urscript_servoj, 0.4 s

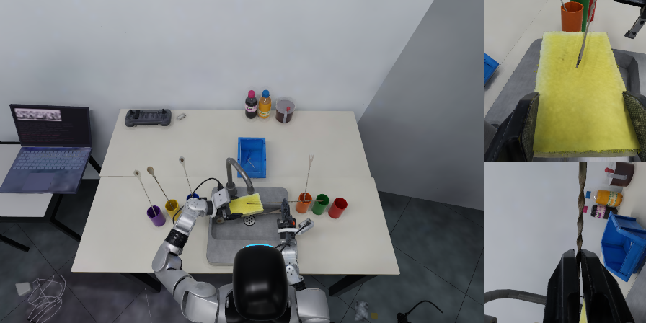R joints -3 -4 17 -27 76 -16 -15, 337 -110 171, 99 2 14, 14 -15 -98, 5. L joints -47 48 -25 4 -37 26 -57, 331 50 143, 22 -89 -39, -97 -25 0, 58. Camera -86 32 1086, 54 1 -84, 0 -100 -1
servoj([-0.0492, -0.0703, 0.3041, -0.4712, 1.3305, -0.2758, -0.2554]) # right
rq_move(241) # right
servoj([-0.8261, 0.8458, -0.4366, 0.0689, -0.6532, 0.4577, -0.9863]) # left
rq_move(76) # left

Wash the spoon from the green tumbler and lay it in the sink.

servoj([-0.0485, -0.0701, 0.3027, -0.4695, 1.3294, -0.2652, -0.2535]) # right
rq_move(255) # right
servoj([-0.8385, 0.8223, -0.4493, 0.0421, -0.6580, 0.4788, -0.9545]) # left
rq_move(148) # left
